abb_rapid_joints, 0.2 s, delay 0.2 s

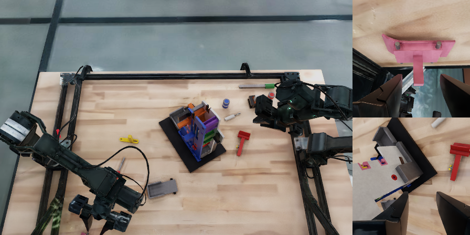R joints -17 49 52 -58 -2 85, 60 -243 219, 14 57 -81, -16 -79 -59, 28. L joints -29 101 51 -40 46 -102, -242 277 71, -63 33 -70, -34 -93 -13, 38. Camera -310 11 1041, 43 1 -90, 0 -100 -1
T_ROB_R: MoveAbsJ [-17.0,48.9,51.8,-57.8,-2.1,84.8], vmax, fine, tool0;
T_ROB_R: g_MoveTo 27.9;
T_ROB_L: MoveAbsJ [-28.9,100.5,50.8,-39.8,46.1,-101.9], vmax, fine, tool0;
T_ROB_L: g_MoveTo 37.6;

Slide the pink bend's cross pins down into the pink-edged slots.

T_ROB_R: g_MoveTo 28.5;
T_ROB_L: MoveAbsJ [-31.8,101.7,48.9,-33.8,46.1,-106.3], vmax, fine, tool0;
T_ROB_L: g_MoveTo 36.9;
